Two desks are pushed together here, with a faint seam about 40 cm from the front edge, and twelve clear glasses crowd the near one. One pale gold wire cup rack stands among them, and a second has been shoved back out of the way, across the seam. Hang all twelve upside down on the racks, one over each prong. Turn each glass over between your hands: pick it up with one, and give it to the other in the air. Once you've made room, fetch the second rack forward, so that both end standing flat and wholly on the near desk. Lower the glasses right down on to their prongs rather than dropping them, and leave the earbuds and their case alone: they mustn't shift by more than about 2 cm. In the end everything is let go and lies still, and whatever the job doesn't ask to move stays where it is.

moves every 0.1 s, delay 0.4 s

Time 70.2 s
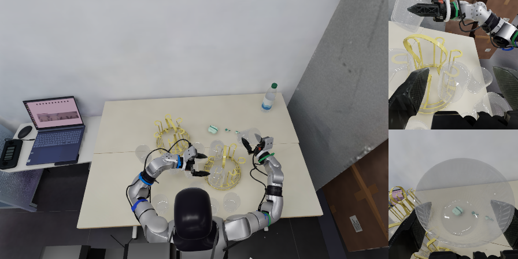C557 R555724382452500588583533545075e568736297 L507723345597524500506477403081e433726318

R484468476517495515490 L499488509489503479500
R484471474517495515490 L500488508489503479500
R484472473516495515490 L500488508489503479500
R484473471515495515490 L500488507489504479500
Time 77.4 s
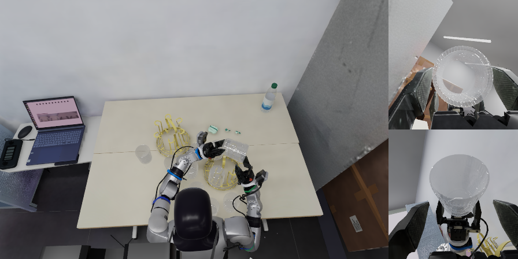C557 R539707342461427556539542582082e548758273 L525698355581441494460453421071e461732322

R519507495 L493502507511498520490
R520503497 L493503507511497520490
R519501499 L492503506510497520490
R519500500 L491503506510497520490
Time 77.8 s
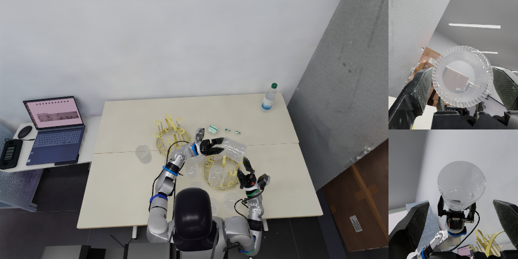C557 R542711340460427556540541582082e549757270 L523698356590458490470455416071e457726325

R517499501 L490503505510497520490
R516498501 L488504507510496520490
R514497501 L487505507510496520490
R513497501 L487504506510496520490
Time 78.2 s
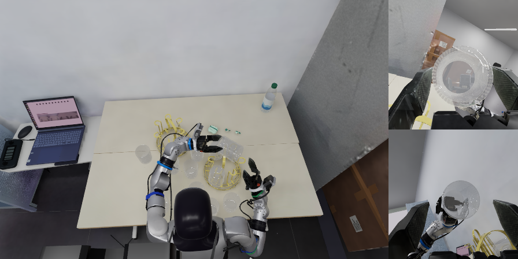C557 R548712340460427556540541582082e552756270 L521698357598482488482459410071e454716326

R509498500 L486505507510495520490
R505499500 L486507507509495520490
R503499499 L485507507509495520490
R502499499 L485508508509495521490
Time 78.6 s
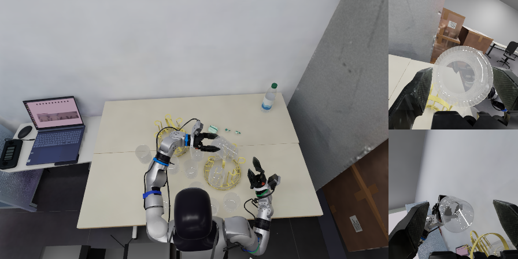C557 R552711340460427556540541582082e554755271 L518699358599508490493467406071e453707325

R502500499e496503503 L484509508510495521490
R502500499e495504504 L484509509510494521490
L484511509509495521490
L485512509509495521490
